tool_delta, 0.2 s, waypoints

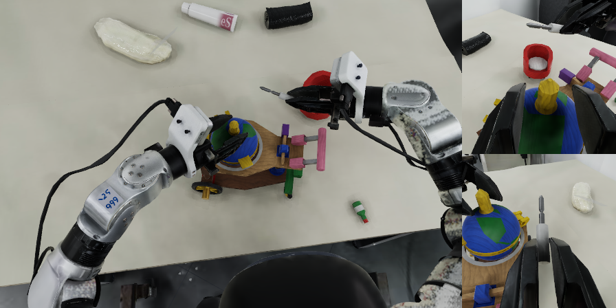R 103 477 290, -93 28 24, 25 1 97, 10. L 6 485 241, 78 21 60, 62 -8 -78, 38. Camera 686, 0 93 37, 100 0 0

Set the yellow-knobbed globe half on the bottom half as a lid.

R500501500500499500490 L502497500465508511502
